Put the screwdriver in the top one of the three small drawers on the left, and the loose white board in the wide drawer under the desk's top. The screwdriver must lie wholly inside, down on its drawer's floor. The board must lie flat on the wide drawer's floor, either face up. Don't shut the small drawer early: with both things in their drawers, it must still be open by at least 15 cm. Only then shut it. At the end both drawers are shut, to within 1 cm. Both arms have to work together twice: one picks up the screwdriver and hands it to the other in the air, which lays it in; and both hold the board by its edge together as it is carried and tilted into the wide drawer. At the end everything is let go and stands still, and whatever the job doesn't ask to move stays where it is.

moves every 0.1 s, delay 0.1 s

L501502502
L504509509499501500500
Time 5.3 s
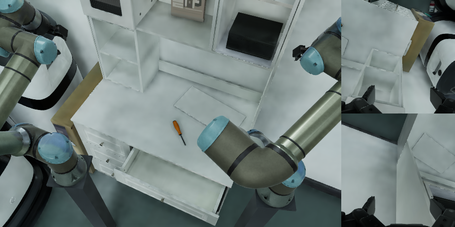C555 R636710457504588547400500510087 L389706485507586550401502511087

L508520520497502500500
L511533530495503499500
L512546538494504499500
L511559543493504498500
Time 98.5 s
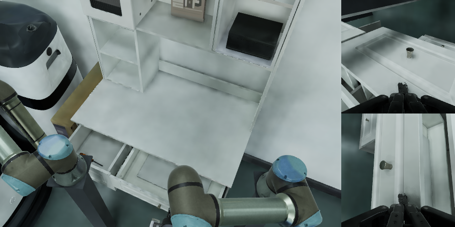C555 R505886371507565576529426561000 L367886438570565530429562533000

R506500514 L507500513
R506500514 L507501513
R507500515 L507501514
R507500515 L507500514
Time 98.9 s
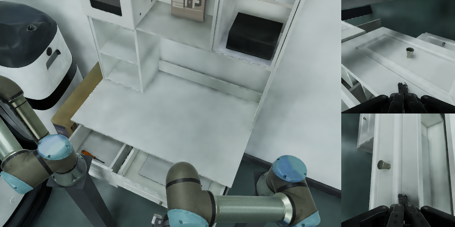C555 R507886376507565576529426561000 L369886443570565530429562533000

R507500515 L507500514
R507500516 L507500514
R506499514 L507500513
R506499514 L507500513
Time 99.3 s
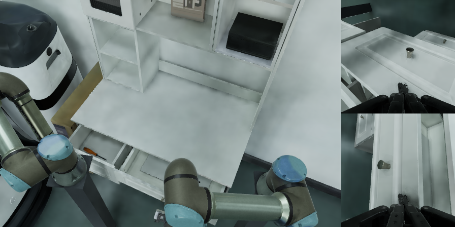C555 R509886382507565576529426561000 L371885448570565530429562533000

R506500514 L507500513
R507500515 L507501514
R507500515 L507500514
R507500515 L508500514
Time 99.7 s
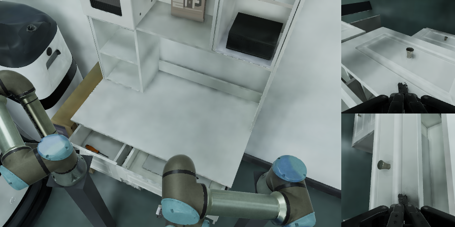C555 R512886387507565576529426561000 L373886453570565530429562533000

R507500516 L508500514
R506500514 L507501512
R506499514 L506501513
R506500514 L507500513
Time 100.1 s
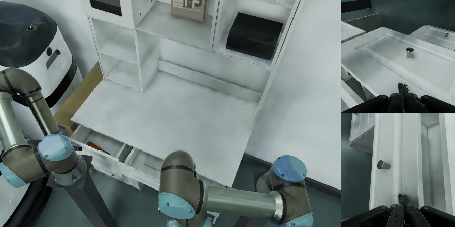C555 R514886392507565576529426561000 L376886458570565530429562533000

R507500515 L508500514
R507500515 L508500514
R507500515 L507500514
R507500516 L507500514
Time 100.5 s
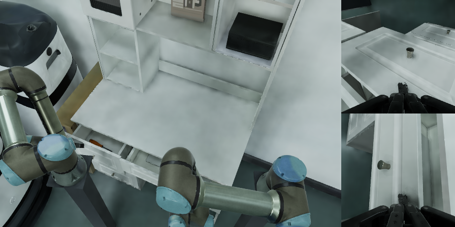C555 R517886397507565576529426561000 L378885463570565530429562533000

R506500514 L507500512
R506500514 L507501512
R506500513 L507501513
R507500515 L507501514
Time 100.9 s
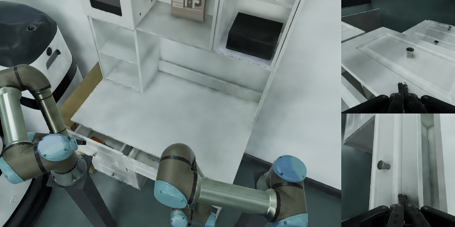C555 R519886402507565576529426561000 L380886468570565531429562533000

R507500515 L507500514
R507500515 L507500513
R506500514 L507500513
R505500512 L506500512
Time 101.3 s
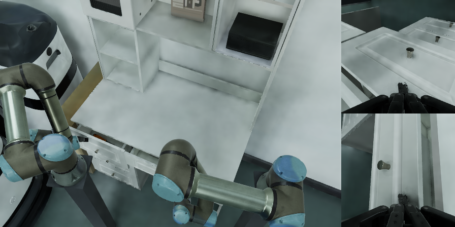C555 R522886407507565576529426561000 L383885473570565531429562533000

R504500508 L504501507
R504500507 L504501506
R504500508 L504501507
R504500510 L505500509
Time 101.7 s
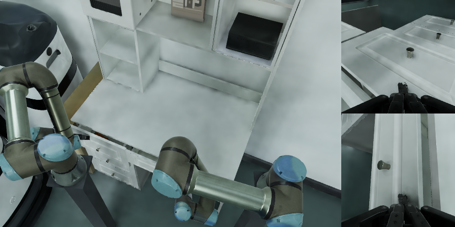C555 R523886411507565576529426561000 L384885476570565531429562533000

R503500508 L504501507
R503500507 L504500506
R503500506 L503500506
R503500506 L503500506
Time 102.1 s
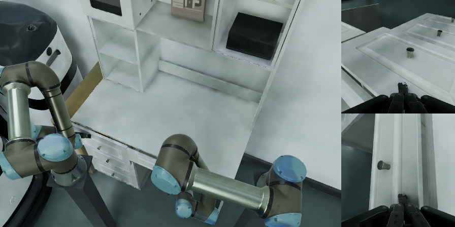C555 R524886413507565576529426561000 L386885478570565530429562533000

R503500505 L503500506
R502500505 L503500505
R502500505 L502500504
R502500504 L502500504
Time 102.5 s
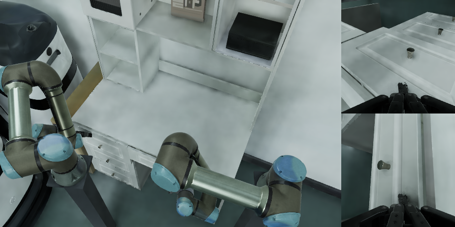C555 R525886415507565576529426561000 L386886480570565530429562533000

R502500504 L502500504
R501500503 L502500504
R501500503 L501500503
R501500503 L501500503
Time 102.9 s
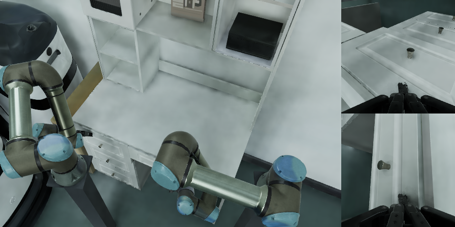C555 R526886416507565576529426561000 L387886481570565530429562533000

R501500503 L501500503
R501500503 L502500503
R501500502 L502499503
R501500502 L502499503
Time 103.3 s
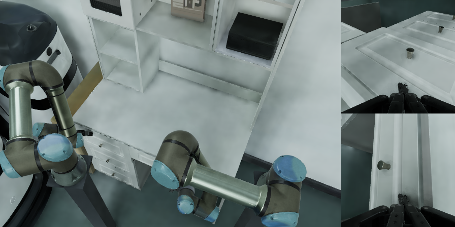C555 R526886417507565576529426561000 L387886482570565530429562533000

R501500502 L501500503
R501500503 L501500503
R501500503 L501500503
R501500503 L502500503
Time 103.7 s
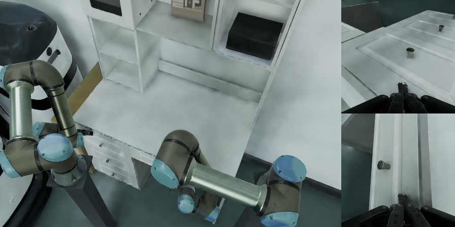C555 R527886418507565576529426561000 L388886483570565530429562533000

L501500503
hold
hold
hold
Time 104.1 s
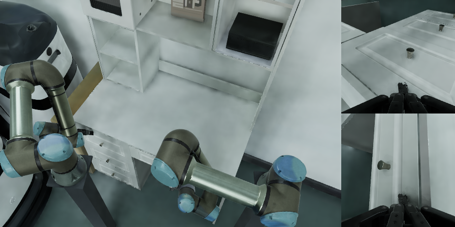C555 R527886419507565576529426561000 L388886483570565530429562533000

hold
R500500501 L501499501
R501500501 L501500501
R501500502 L501500502
hold
R501500502 L501500501
L501500501
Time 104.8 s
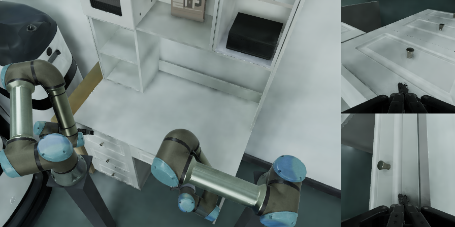C555 R527886419507565576529426561000 L388886484570565530429562533000

R501500502 L501500502
R501500502 L501500502
R500500500 L500500500
R500500500
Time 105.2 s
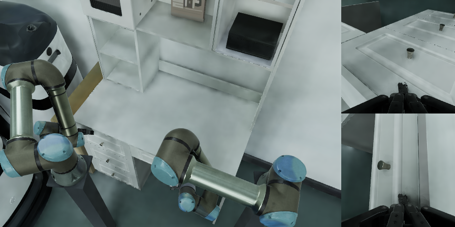C555 R527886420507565576529426561000 L388886484570565530429562533000

L500500499
hold
hold
R495493490 L495493489
R491486480 L491486479
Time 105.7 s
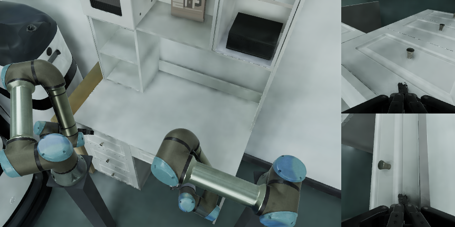C555 R527886419507565576529426561000 L388885483570565530429562533000

R486472470500500500530 L487472469500500500530
R486463469500500500530 L487464468500500500530
R486452471500500500540 L487453470500500500540
R488447474501500500540 L489448474500500500540
